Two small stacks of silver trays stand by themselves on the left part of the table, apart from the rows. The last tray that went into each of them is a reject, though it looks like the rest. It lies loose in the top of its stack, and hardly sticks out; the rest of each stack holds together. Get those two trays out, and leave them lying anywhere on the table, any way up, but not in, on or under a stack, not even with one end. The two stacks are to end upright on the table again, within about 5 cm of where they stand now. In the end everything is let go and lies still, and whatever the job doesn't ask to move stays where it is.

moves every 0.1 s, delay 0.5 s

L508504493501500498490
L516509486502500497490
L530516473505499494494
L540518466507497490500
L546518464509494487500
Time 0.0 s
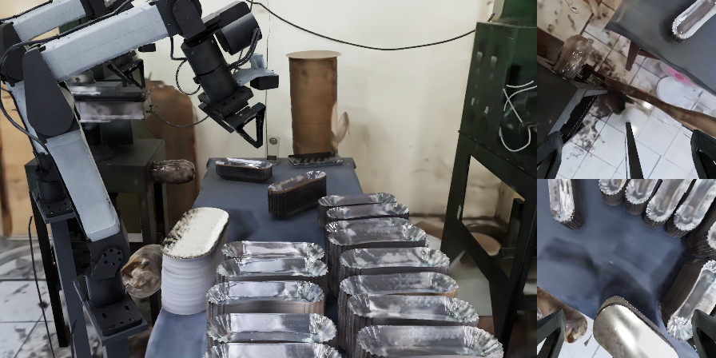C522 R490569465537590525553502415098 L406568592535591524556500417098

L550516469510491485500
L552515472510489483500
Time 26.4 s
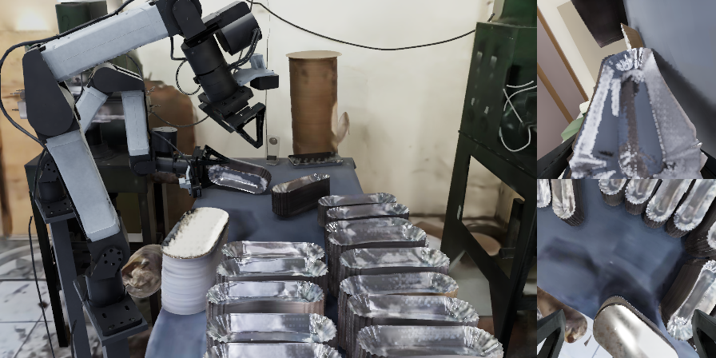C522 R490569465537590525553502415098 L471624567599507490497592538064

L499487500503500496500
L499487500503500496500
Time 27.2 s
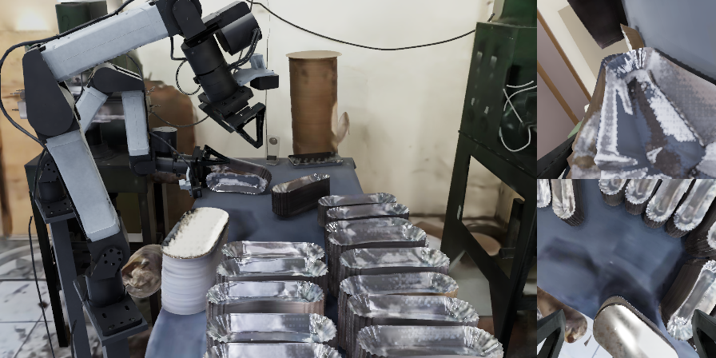C522 R490569465537590525553502415098 L471624567599506490499591542064

L499489499502500497500
L499489499502500497500
L498489500502500497500
L498489500502500497500
L499489500
L499490500
L499490500
L499490500
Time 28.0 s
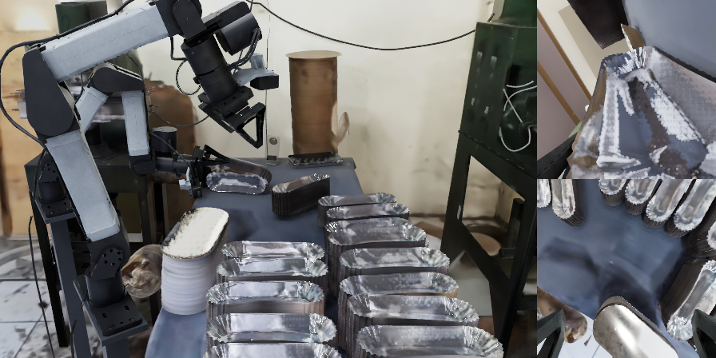C522 R490569465537590525553502415098 L471624567599506490499590543064

L499490500
L499490500
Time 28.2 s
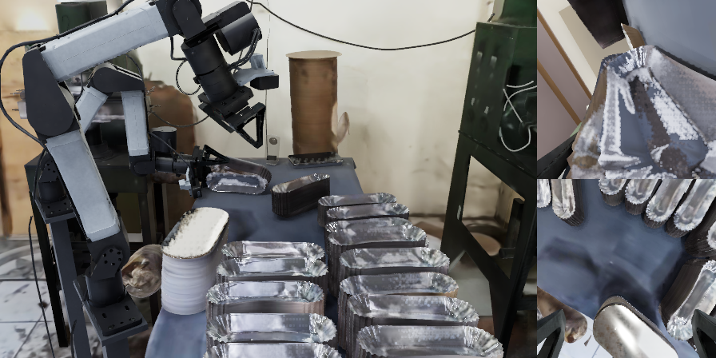C522 R490569465537590525553502415098 L471624567599506490499590544064

L500491500
L500492499
L500496499
L500498500
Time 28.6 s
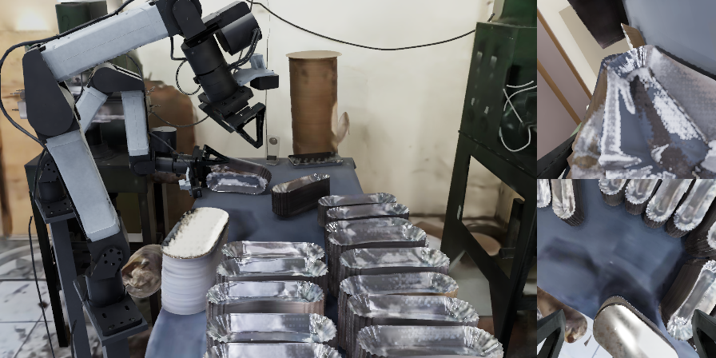C522 R490569465537590525553502415098 L471624567599506490499590544064

L500498500
L500498500
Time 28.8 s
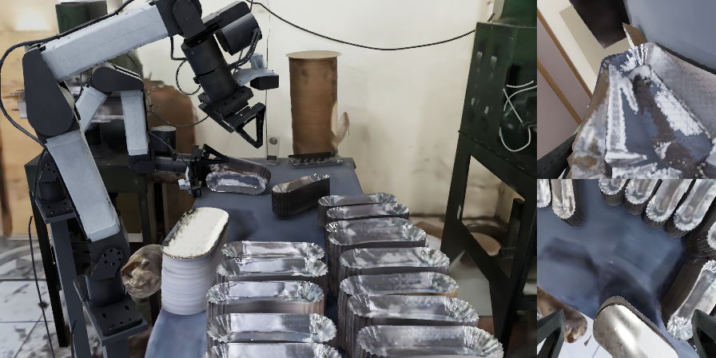C522 R490569465537590525553502415098 L471623567599505490500590545064

L500498500
L500498500
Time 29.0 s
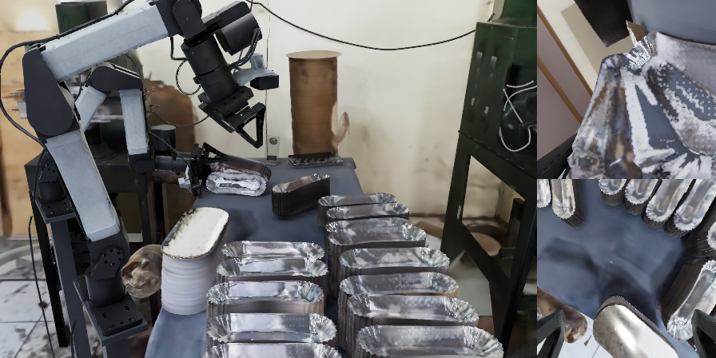C522 R490569465537590525553502415098 L471622567599504490501589545064

L500498500
L500498500
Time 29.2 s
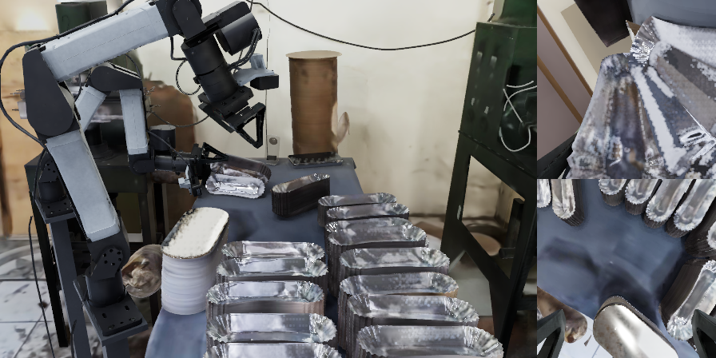C522 R490569465537590525553502415098 L471622567599504490501589545064

L500498500
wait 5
L501500507491499502500
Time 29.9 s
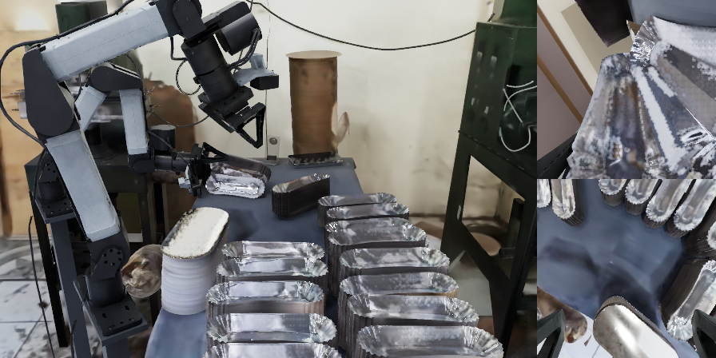C522 R490569465537590525553502415098 L471622567599504490501589545064

L502500514483498505500
L503502521468497508500
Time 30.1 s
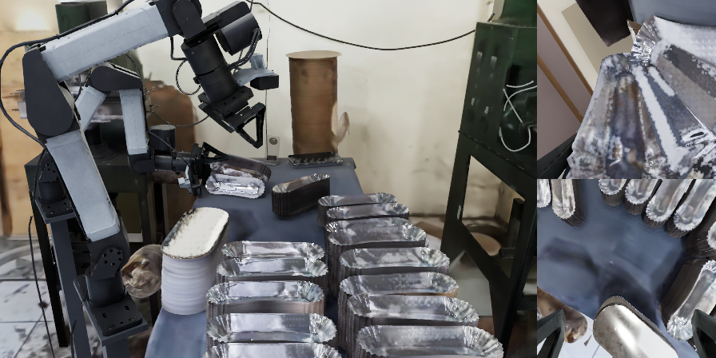C522 R490569465537590525553502415098 L471621567599504490501589545064

L505504529457495510500
L505508530443495512500
L505513526433497514500
L504515521423498515500
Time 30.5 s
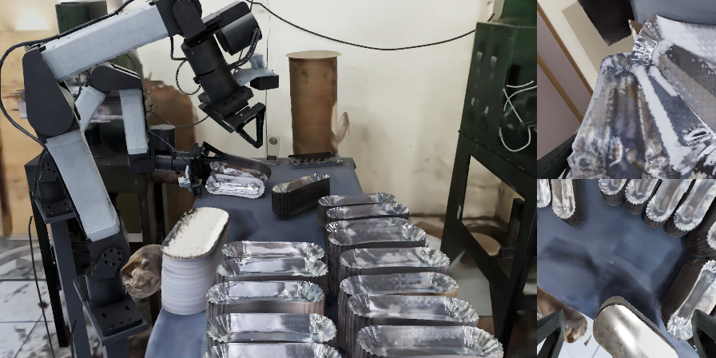C522 R490569465537590525553502415098 L471621567599504490501591542064

L504515518418499516500
L502516513415500517500
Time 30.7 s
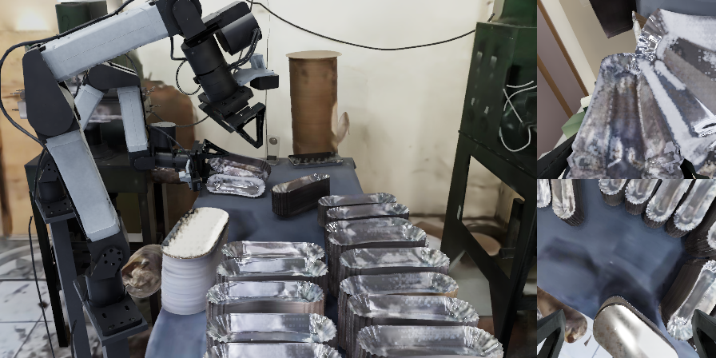C522 R490569465537590525553502415098 L471620571600505493497595530064

L501518510414501519500
L501523505420502519500
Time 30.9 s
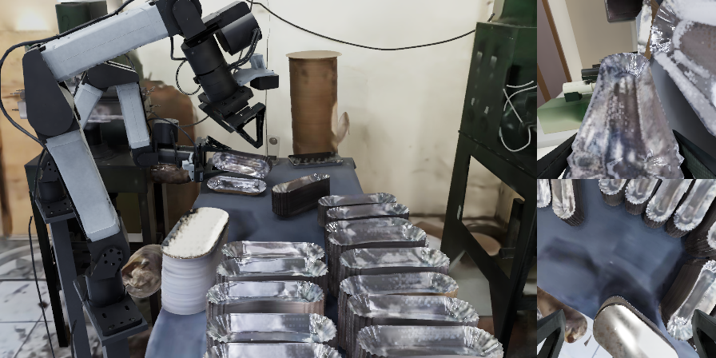C522 R490569465537590525553502415098 L472620576600507496493600504064

L501528501426503520500
L500534498442504517500
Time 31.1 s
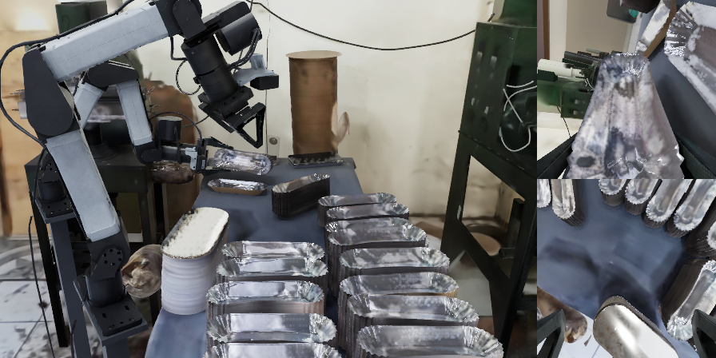C522 R490569465537590525553502415098 L472621580599510495489595470064

L499537497456504515500
L498532497472503511500
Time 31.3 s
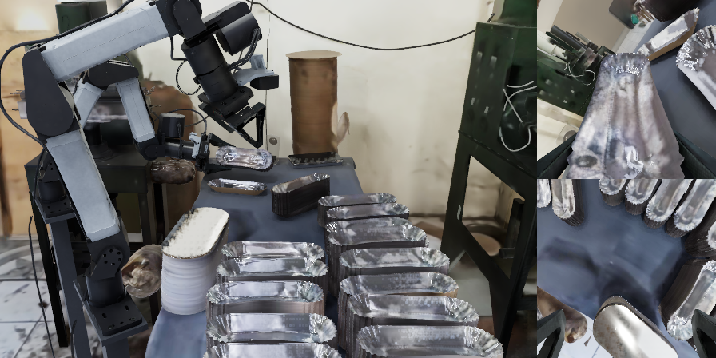C522 R490569465537590525553502415098 L473621583599513493485575436064

L499526499483503508500
L499520499490503505500
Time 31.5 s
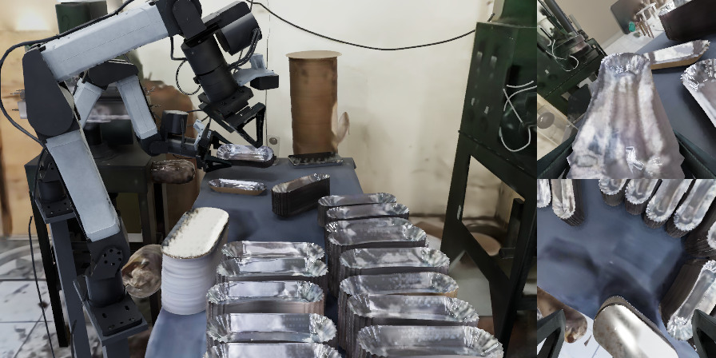C522 R490569465537590525553502415098 L473621586598514488483547414064

L499518500493503504500
L499518500495502503519
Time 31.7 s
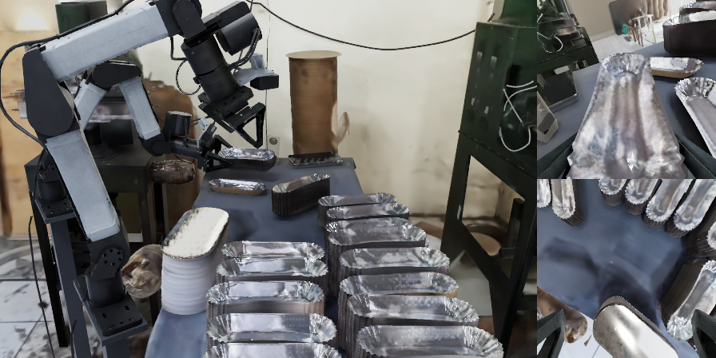C522 R490569465537590525553502415098 L474624586597516483480521404064

L499516500496502503519
L500515501497502503513
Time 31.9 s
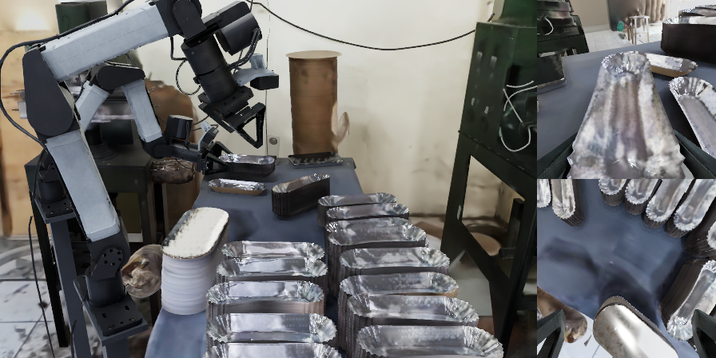C522 R490569465537590525553502415098 L473627585596518480479508403064

L499515501497502503500
L499515501497502503500
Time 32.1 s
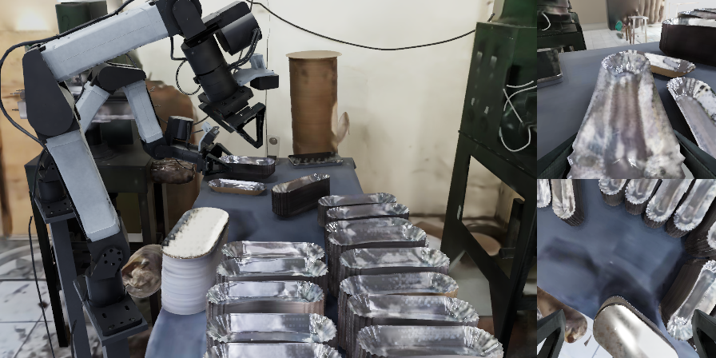C522 R490569465537590525553502415098 L474628585596518479478504402064

L499516500497502503500
L499516500497502503500
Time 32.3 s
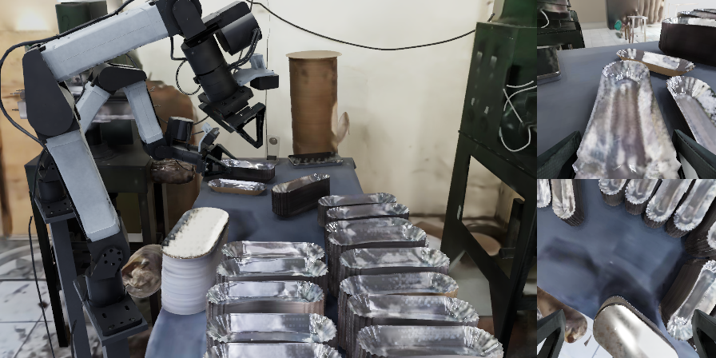C522 R490569465537590525553502415098 L473628585596518479478503402075

L499516501497502503500
L499516500497502503500
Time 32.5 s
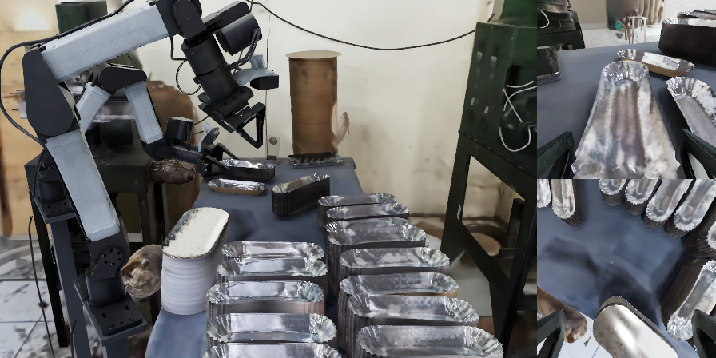C522 R490569465537590525553502415098 L474628585596518479478503402081

L499516501497502503500
L499516501497502503500
L499516501497502503500
L499517501497502503500
L499517501497501504500
L498515500497501503500
L498510499498501503500
L498510499498501503500
L498510499498501503500
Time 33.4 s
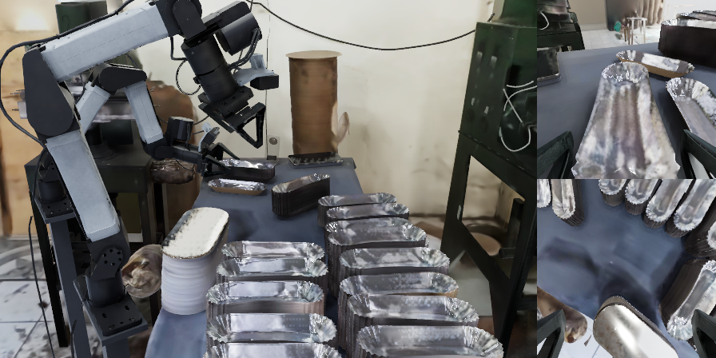C522 R490569465537590525552502415098 L474628585596518478477503403082

L498510499498501503500
L498510499498501503500
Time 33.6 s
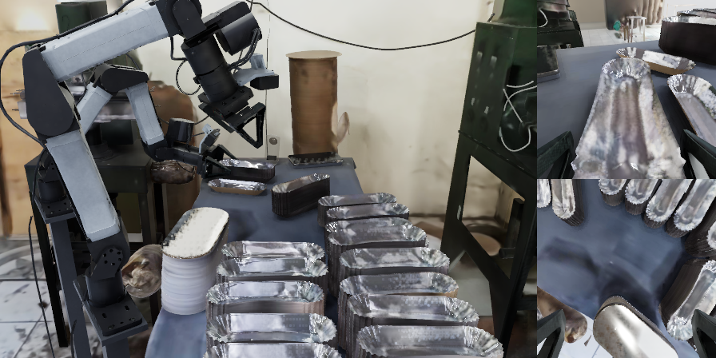C522 R490569465537590525553502415098 L474629586596518478477502403082

L498510500498501503500
L499509500
L499507500
L500504500
L500503500
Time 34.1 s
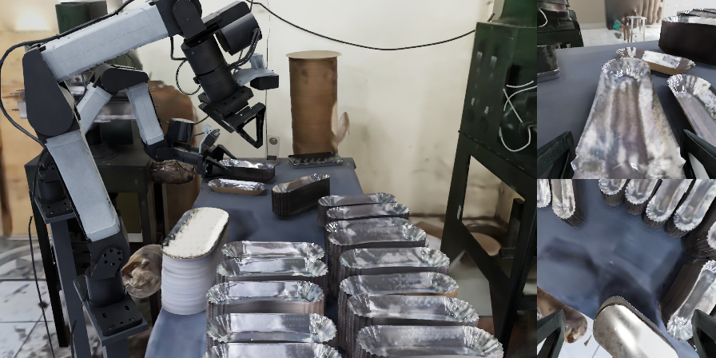C522 R490569465537590525552502415098 L474629585596518478477502403082

L500503500
L501503500
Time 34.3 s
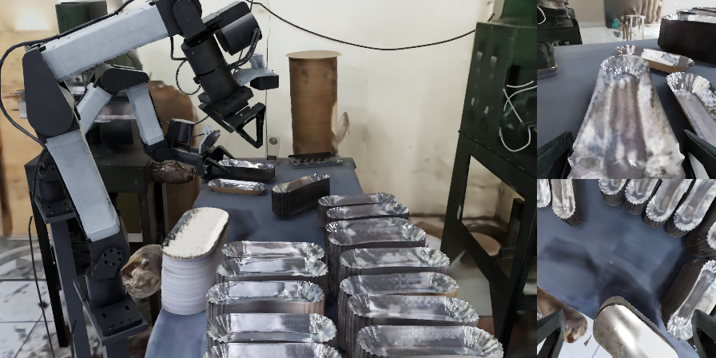C522 R490569465537590525553502415098 L473630585595519478477501403082

L500503500
L500502500
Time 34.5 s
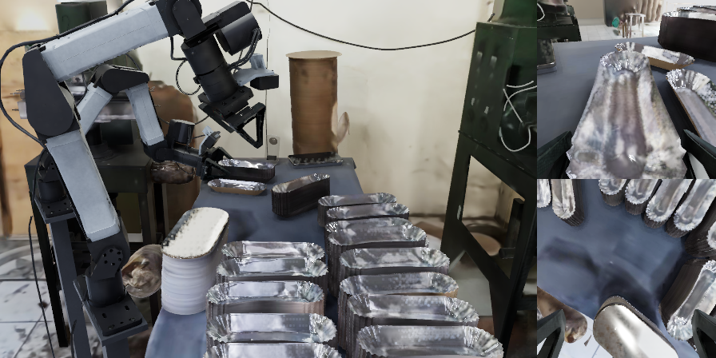C522 R490569465537590525553502415098 L473631585595520477477500403082

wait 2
L493499502500500501506
L486496504501500501506
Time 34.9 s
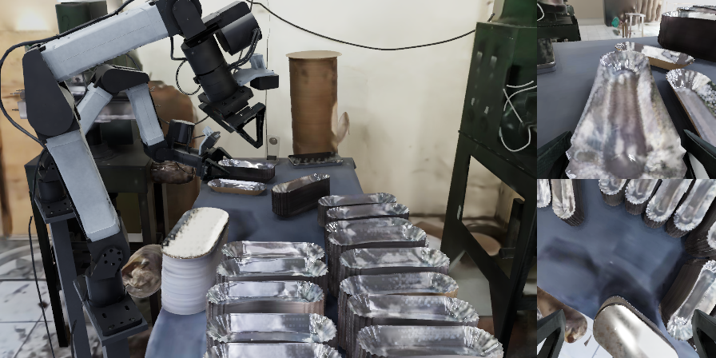C522 R490569465537590525553502415098 L473631585595520477477500403082

L472491508501500503500
L462484509502501504500
L459470508504502504500
L461464506505502505500
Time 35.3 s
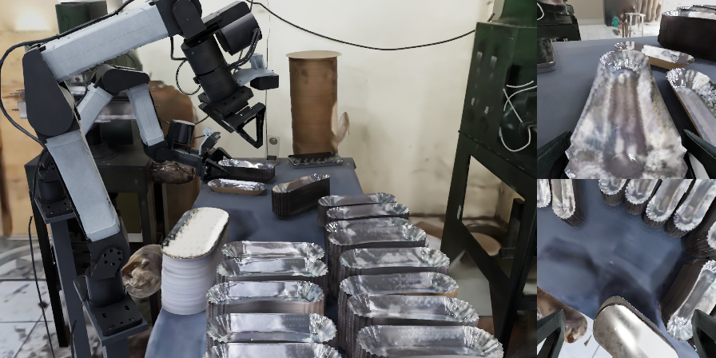C522 R490569465537590525553502415098 L473631585595520477477500403083

L466458501505503509500
L469456498504504513500
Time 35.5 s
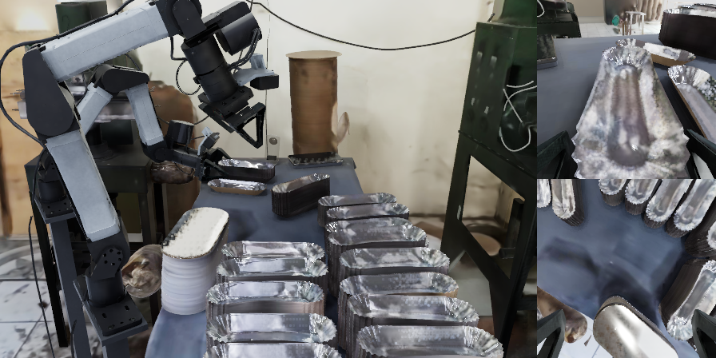C522 R490569465537590525552502415098 L471633587595522478477498403087

L473459496502504515500
L476462496501503516500
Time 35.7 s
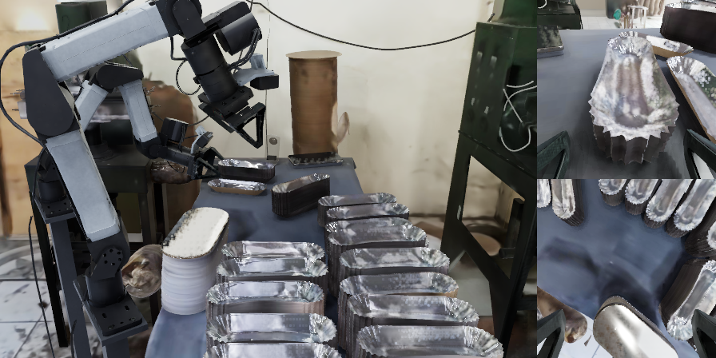C522 R490569465537590525553502415098 L465631589595525479479497402087

L479477493499502515500
L481489491498502513500
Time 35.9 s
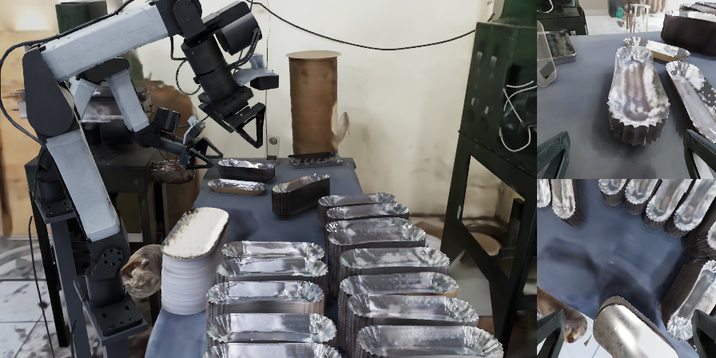C522 R490569465537590525553502415098 L459624592594526480480500402087

L485499493499501510500
L490501496500500507500
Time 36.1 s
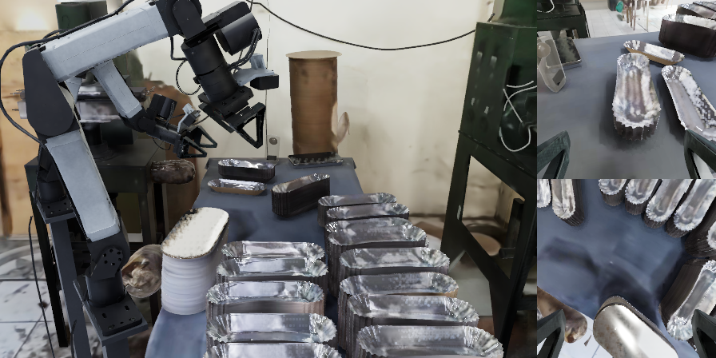C522 R490569465537590525553502415098 L455615593593531481479503402087

L494497498501500503500
L497493500
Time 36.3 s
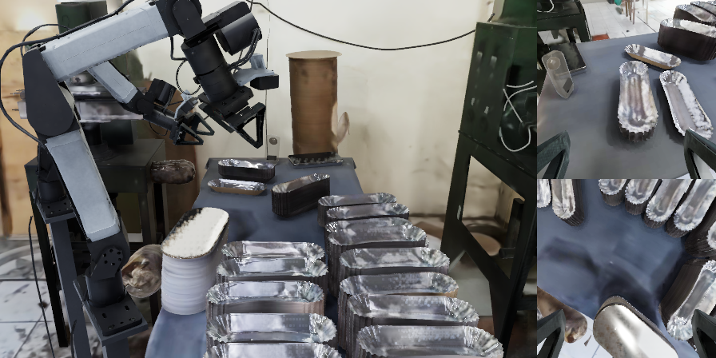C522 R490569465537590525552502415098 L453607594591536480478504403087

L499490501504499499500
L499490502504499499500
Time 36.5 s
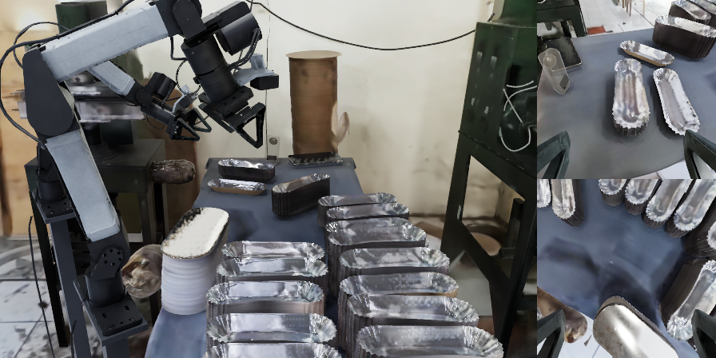C522 R490569465537590525553502415098 L451606593589541478476501403087

L499489502504499499500
L500489501504500499500
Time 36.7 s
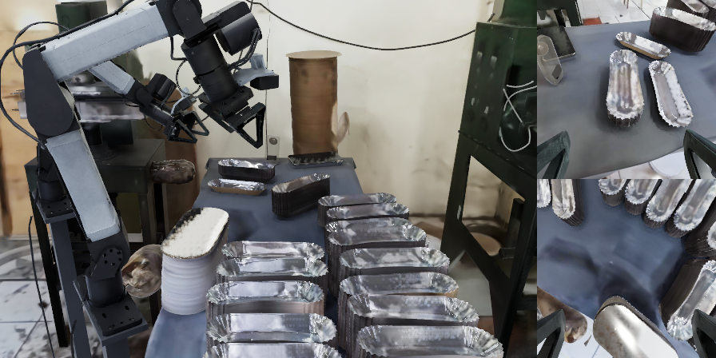C522 R490569465537590525553502415098 L450608592587544477476497403087

L500489501504500499500
L500489501504500498500
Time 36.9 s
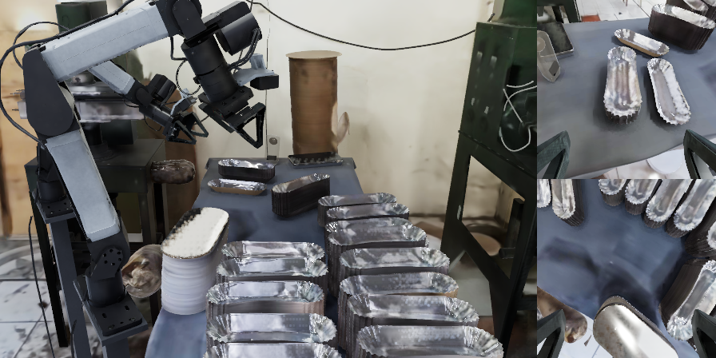C522 R490569465537590525553502415098 L449608592586545477476497403087

L500489501504500498500
L500489501504499498500
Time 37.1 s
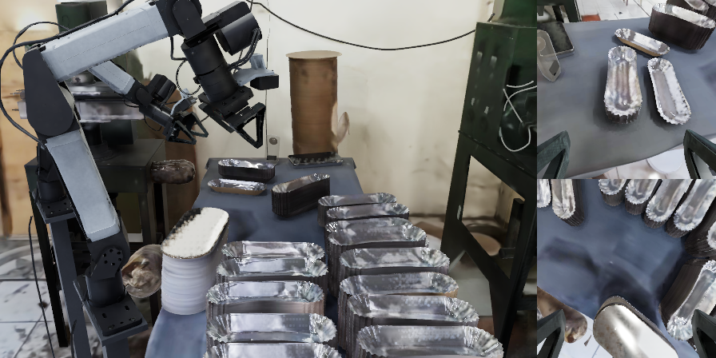C522 R490569465537590525553502415098 L449608592586545477476497403087

L500489501504499498500
L500489501504500498500
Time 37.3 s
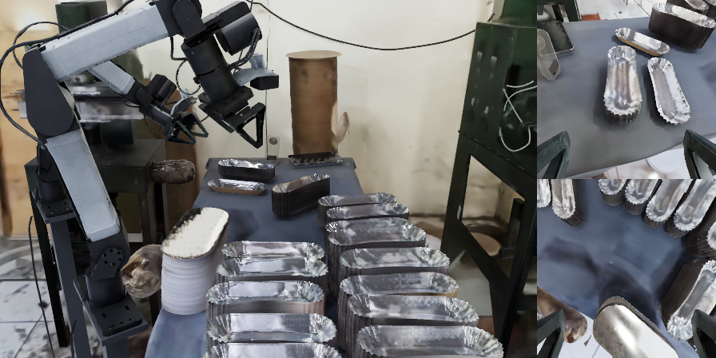C522 R490569465537590525553502415098 L449608592586545477476496403087

L500489501504500498500
L500489501504500498500
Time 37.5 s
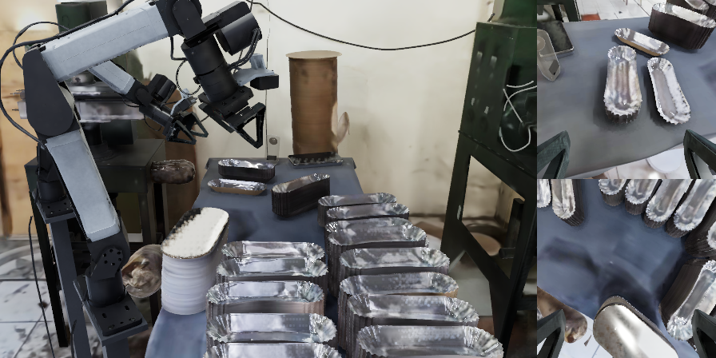C522 R490569465537590525552502415098 L449608592586545477476497403087

L500489501504500498500
L500489501504500498500
L500490501503499498500
L500492501
L500496501
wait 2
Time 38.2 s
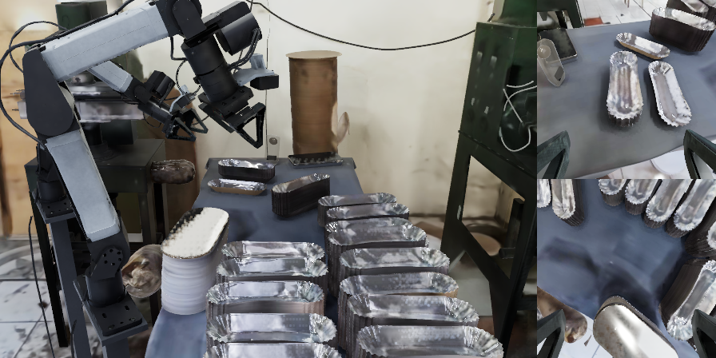C522 R490569465537590525553502415098 L449606592587544478476500403087

done
